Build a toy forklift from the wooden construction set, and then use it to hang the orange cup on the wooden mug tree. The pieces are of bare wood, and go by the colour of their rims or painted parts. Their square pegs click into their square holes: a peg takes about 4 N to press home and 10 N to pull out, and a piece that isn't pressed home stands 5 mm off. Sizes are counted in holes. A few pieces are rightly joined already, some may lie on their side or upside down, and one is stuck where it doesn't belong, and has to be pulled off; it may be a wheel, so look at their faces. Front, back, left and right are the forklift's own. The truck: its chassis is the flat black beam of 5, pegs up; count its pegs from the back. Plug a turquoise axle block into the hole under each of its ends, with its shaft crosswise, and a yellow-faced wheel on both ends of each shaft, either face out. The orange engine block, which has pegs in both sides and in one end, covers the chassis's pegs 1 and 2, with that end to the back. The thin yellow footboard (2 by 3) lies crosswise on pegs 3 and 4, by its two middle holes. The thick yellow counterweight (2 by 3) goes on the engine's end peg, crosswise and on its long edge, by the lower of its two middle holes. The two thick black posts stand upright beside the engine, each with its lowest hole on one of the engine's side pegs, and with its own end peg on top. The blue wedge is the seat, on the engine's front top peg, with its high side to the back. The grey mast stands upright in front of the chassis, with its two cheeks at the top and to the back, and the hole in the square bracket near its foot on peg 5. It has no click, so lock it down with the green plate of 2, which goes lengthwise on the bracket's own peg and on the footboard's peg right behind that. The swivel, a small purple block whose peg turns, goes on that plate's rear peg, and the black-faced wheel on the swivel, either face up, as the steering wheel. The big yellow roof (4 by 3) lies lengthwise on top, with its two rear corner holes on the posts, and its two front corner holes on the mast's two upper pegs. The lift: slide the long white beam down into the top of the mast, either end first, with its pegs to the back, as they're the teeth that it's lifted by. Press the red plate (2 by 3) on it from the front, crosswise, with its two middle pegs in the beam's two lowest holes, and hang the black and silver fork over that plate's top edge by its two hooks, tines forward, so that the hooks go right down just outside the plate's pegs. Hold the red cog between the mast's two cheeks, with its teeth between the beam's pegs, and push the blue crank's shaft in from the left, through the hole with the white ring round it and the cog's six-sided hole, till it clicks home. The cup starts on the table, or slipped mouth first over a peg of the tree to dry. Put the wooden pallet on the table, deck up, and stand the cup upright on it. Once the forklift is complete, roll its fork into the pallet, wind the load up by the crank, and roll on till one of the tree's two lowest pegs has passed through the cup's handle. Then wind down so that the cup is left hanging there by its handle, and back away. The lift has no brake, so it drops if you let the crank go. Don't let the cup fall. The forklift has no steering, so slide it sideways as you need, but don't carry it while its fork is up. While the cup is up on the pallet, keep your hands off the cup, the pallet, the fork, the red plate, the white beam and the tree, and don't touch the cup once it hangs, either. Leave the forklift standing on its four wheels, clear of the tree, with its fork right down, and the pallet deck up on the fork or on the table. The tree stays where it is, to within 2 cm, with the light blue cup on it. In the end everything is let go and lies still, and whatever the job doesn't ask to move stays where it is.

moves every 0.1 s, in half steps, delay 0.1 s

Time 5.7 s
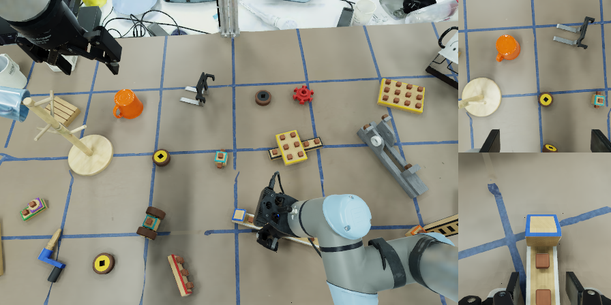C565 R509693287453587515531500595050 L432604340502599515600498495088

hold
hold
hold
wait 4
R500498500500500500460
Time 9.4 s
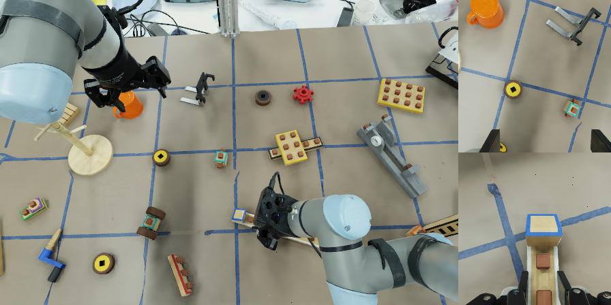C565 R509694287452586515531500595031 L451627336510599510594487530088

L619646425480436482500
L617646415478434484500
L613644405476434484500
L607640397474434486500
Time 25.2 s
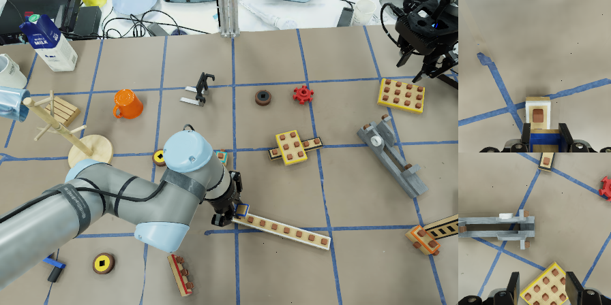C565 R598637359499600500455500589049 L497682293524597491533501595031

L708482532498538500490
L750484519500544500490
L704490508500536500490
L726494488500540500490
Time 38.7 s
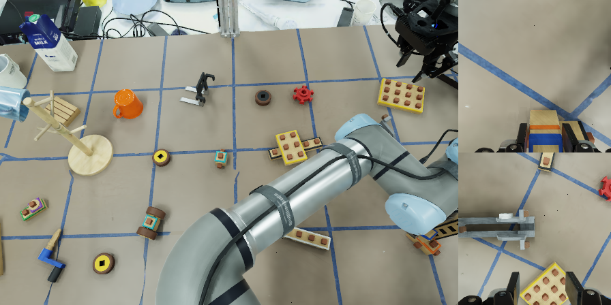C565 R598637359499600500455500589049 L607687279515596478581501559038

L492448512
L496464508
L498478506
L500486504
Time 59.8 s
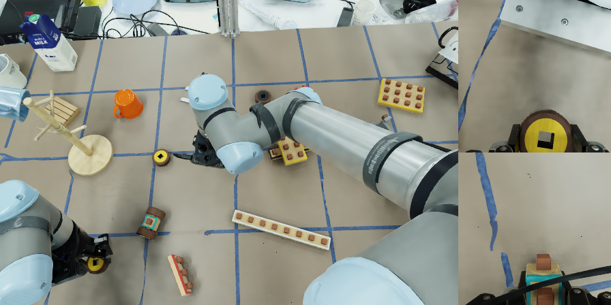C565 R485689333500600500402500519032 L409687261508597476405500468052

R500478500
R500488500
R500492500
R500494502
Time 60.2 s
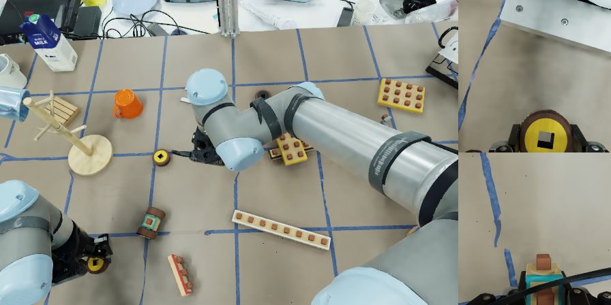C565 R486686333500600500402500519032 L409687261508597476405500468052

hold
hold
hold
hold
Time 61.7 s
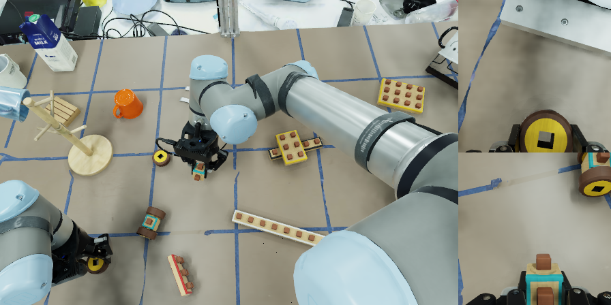C565 R469683317479588458405492531032 L409687261508597476405500468052

R395410449418538531490
R412416469432536525490
R434434483448528517490
R458456492466520510490
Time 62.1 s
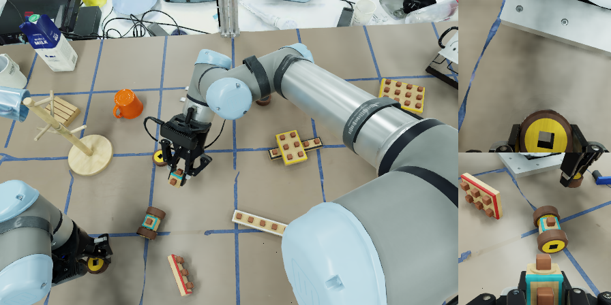C565 R457673309460566436412493548032 L409687261508597476405500468052

R476476496480512506490
R488490498490506502490
R494498500494502502490
hold
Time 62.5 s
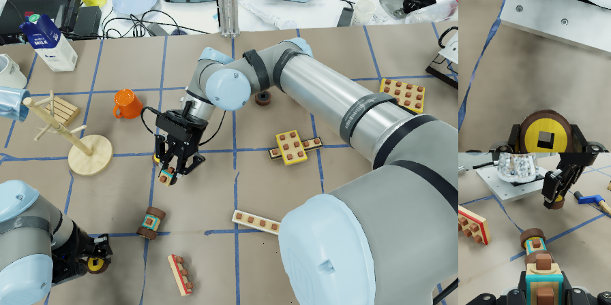C565 R453668309454557432416495554032 L409687261508597476405500468052

hold
hold
hold
hold
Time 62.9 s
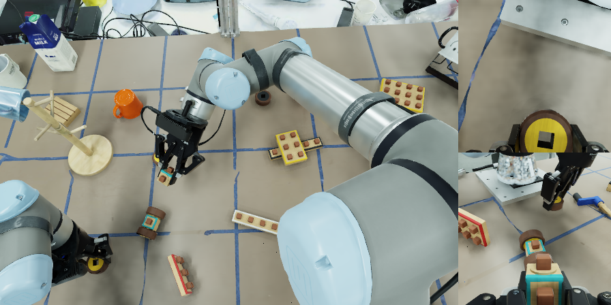C565 R452668309454556432416496554032 L409687261508597476405500468052

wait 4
L519480550518514500490
L578422655554546495490
L659350744590578487490
L650360722582572487490
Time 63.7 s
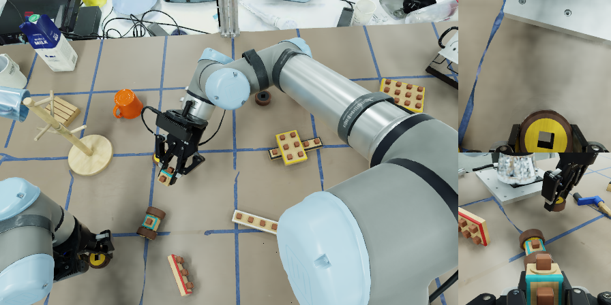C565 R452669309454556432416496554032 L412684268508598483403503474052

L626384665564556489490
L627388629554550487490
L589422581536534492490
L563444553526524494490
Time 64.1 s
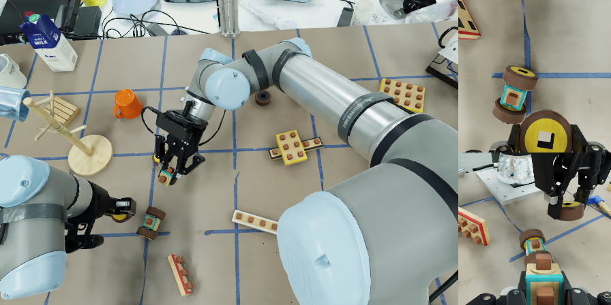C565 R452669309454556432416496554032 L429669291512599511401511503052

L538466532516514496490
L520482516508506498490
L510490508
L504494504
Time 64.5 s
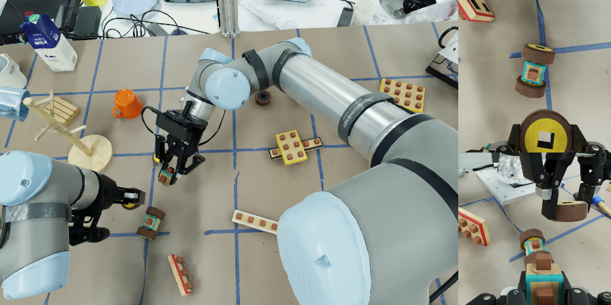C565 R452669309454556432416496554032 L434664296515597518401513511052

L502496502
hold
hold
hold
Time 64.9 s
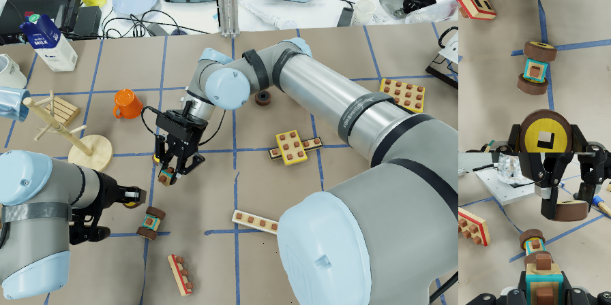C565 R452668309454556432416496554032 L435663297515597518402513512052

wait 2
L528492518506516502490
L587476549522548506490
L621466563530562508490
L609470555526556508490
L580478537518540506490
L548488520510522504490
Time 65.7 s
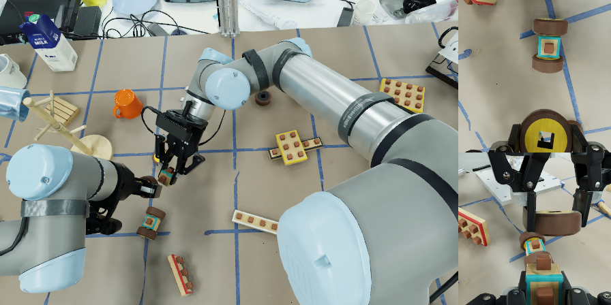C565 R452668309454556432416496554032 L446660303517596524406509532052

L524494510506512502490
L512498504502506502490
L506500502
hold
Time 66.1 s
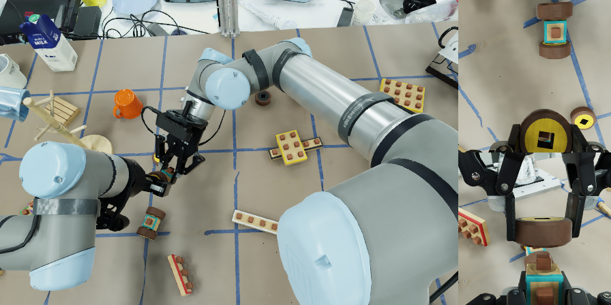C565 R452668309454556432416496554032 L450659304517595526408506539052

hold
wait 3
L498506502502498498490
L498510506
L500514508504498496490
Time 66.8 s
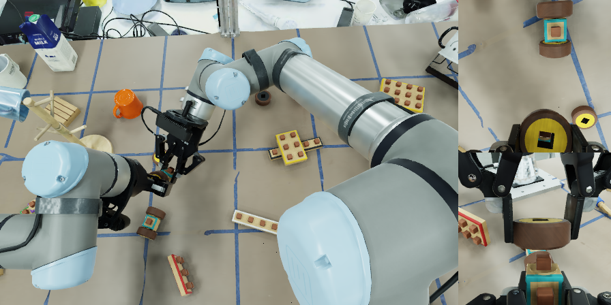C565 R452668309454556432416496554032 L450659305517595526408506540052

L500516508
L502514506
L502512504
L502512504
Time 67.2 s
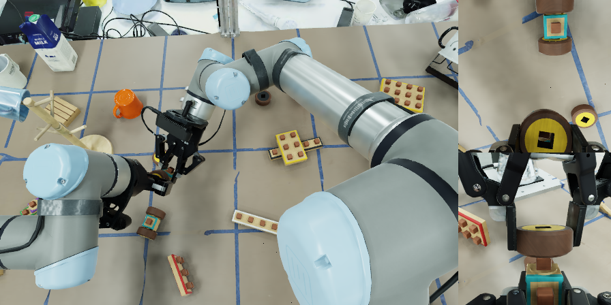C565 R452668309454556432416496554032 L451660306518594528408506539052

L502510504
L502510504
L502510502
L502510502
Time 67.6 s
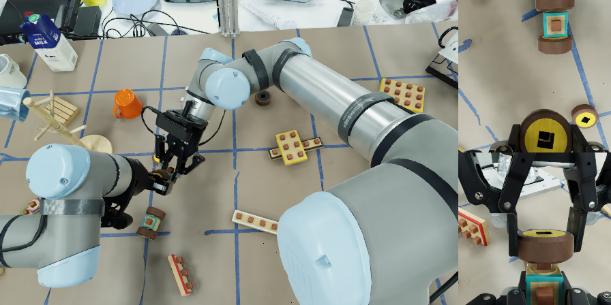C565 R452668309454556432416496554032 L451661307518594528408506539052

L504510502
L502510502
L502510502
L502508502
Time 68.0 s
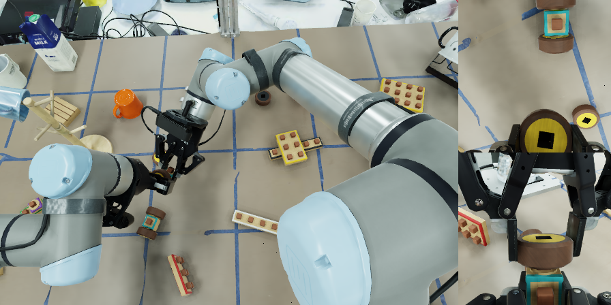C565 R452668309454556432416496554032 L451662307519594528408507539052

L502508502
L502508502
L502506500
L502506500
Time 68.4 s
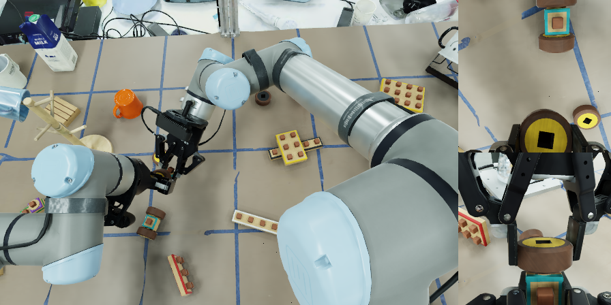C565 R452668309454556432416496554032 L451663307519594528408507539052

L502508500
L502506500
L502508502
L502508502
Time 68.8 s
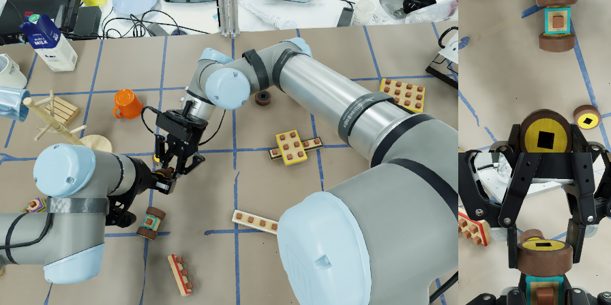C565 R452668309454556432416496554032 L452663308519594528408507539052

L500506502
L500508502
L500508502
L500500500
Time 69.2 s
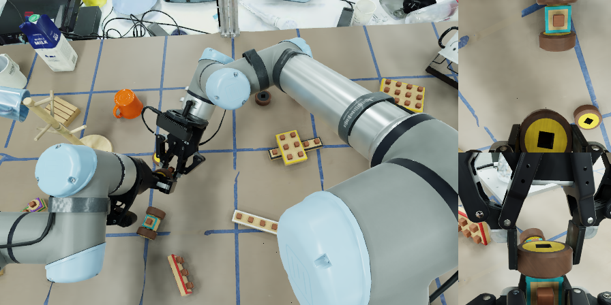C565 R453669309454557432416496554032 L452664308519594528408507539052

R498496496
R498496496
R498496496
R498496496
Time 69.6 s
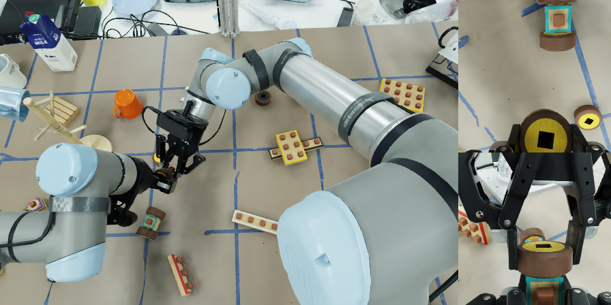C565 R453669309454557432416496554032 L452664308519594528408507539052

R498496498
R498496498 L500498500500500500514
R498496498 L500498500500500500514
R498496498 L500498500500500500514
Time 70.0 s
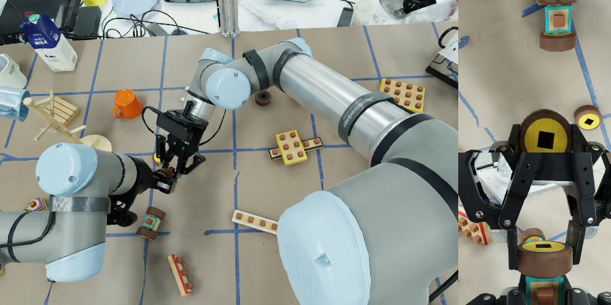C565 R453669309454556432416496554032 L452664308519594528408507539052

R498496498 L500498500502500500514
R498496498 L500498500502500500514
hold
hold
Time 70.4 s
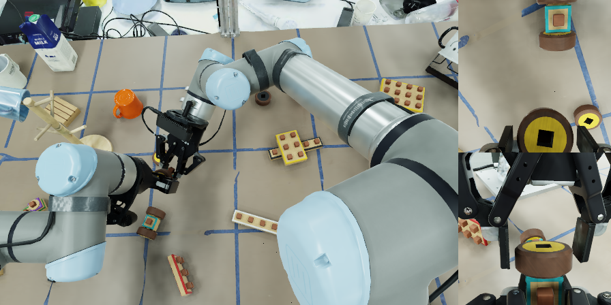C565 R453669309454556432416496554032 L452664308519594528408507539065

hold
hold
hold
hold
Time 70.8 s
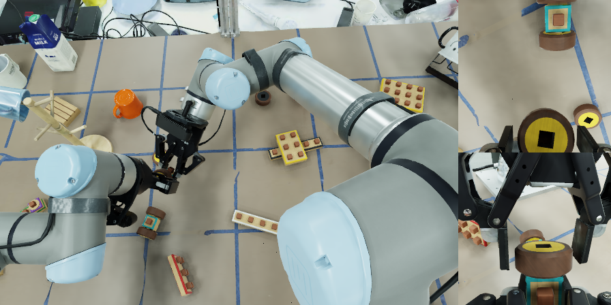C565 R452668309454556432416496554032 L452664308519594528408506539065

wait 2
L494472492
L488444484
L488446484
L490454490
L494472494
